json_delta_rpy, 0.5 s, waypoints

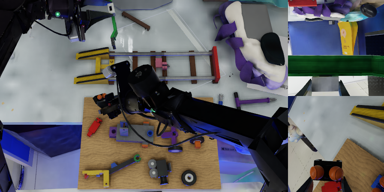R 292 85 89, 27 76 -59, 52 -63 -57, 28. L 477 63 233, 18 -92 -34, 98 15 10, 28. Camera -5 -2 855, 37 -2 -93, -4 -100 1

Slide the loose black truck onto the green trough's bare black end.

{"right": {"position": {"x": 22.6, "y": -10.2, "z": 35.6}, "rotation": {"roll": 18.8, "pitch": 9.1, "yaw": -6.4}, "grip": 0.00}, "left": {"position": {"x": 1.3, "y": -1.1, "z": -36.5}, "rotation": {"roll": -2.1, "pitch": -0.1, "yaw": -0.5}, "grip": 0.00}}
